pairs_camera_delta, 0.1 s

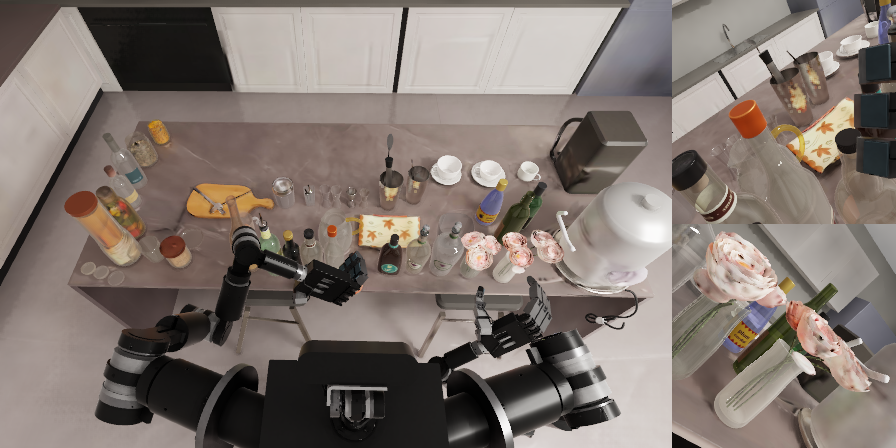R 496 209 1213, -1 -59 81, -100 1 0, 114, tips -112 -40 144, -162 -174 131, -136 -196 131, -109 -214 123. L -30 125 1205, -10 -60 80, 99 -11 4, 73, tips -112 55 138, -128 137 138, -104 157 138, -80 177 130. Camera 1364, -1 -55 -83

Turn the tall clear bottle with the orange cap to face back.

R: middle middle_x=+0 middle_y=+0 middle_z=+0 ring ring_x=+0 ring_y=+0 ring_z=+0 | L: position x=+33 y=-42 z=+18 rotation rx=-0.3 ry=-6.6 rz=-11.8 grip=-1 thumb thumb_x=+0 thumb_y=+0 thumb_z=+0 index index_x=+0 index_y=+0 index_z=+0 middle middle_x=+0 middle_y=+0 middle_z=+0 ring ring_x=+0 ring_y=+1 ring_z=+0
